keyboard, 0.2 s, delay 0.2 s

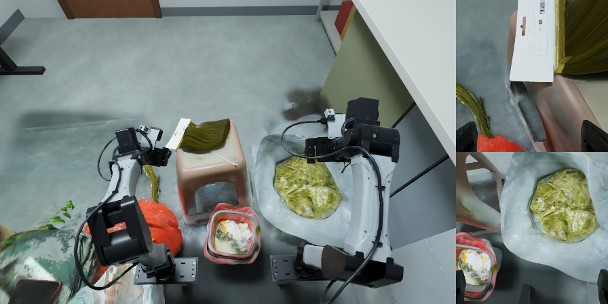R 279 583 382, -4 88 47, 100 1 6, 98. L -264 751 497, 21 72 67, 97 -4 -26, 75. Camera 1297, 0 84 55, 100 0 0

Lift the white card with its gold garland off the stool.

L> f4 w4 x1
